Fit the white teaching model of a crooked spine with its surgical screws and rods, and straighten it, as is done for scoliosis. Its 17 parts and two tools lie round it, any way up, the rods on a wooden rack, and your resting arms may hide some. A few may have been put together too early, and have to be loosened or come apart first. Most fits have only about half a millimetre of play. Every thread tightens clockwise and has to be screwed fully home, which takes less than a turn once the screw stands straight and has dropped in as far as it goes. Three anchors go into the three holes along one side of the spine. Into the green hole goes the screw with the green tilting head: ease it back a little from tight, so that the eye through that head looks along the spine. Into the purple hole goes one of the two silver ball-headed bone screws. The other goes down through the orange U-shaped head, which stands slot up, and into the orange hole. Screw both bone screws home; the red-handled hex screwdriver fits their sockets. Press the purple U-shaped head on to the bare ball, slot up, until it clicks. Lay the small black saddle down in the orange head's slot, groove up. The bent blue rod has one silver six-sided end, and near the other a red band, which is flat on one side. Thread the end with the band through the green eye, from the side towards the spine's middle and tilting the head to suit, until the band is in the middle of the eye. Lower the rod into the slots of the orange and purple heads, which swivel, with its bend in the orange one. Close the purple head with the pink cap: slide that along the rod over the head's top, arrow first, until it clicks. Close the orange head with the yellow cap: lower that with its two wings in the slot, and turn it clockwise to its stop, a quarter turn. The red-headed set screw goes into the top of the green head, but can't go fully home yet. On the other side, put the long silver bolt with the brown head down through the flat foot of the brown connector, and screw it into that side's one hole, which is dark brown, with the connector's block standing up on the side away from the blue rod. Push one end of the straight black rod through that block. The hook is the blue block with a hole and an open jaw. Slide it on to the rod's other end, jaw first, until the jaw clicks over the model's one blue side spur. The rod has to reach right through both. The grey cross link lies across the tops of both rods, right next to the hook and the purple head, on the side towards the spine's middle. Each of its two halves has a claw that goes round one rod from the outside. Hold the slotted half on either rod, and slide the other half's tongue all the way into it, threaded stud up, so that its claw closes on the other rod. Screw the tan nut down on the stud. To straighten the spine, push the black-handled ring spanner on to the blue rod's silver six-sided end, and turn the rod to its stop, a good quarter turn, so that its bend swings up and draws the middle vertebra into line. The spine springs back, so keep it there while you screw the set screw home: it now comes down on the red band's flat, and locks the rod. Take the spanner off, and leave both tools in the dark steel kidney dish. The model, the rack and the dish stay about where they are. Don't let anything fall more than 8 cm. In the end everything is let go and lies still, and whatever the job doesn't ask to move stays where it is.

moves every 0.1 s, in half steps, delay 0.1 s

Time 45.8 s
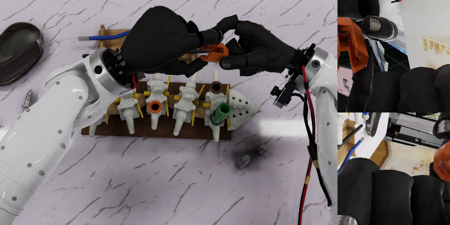C569 R519619323410470469540468414041e562617229 L515617323587550499543426551030e422612236

R550514518
R540512517
R533508514
R517502506
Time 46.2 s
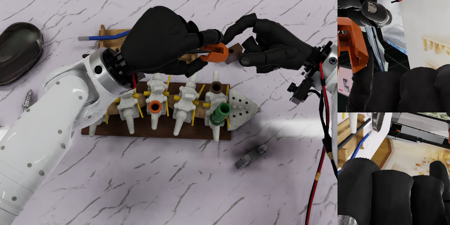C569 R528622326410470469540468414041e566616233 L515617323587550499543426551030e422612236

R508500503
hold
hold
R515510506508498487500 L484516496496498516490
R529522510515494474500 L471532490492496531490
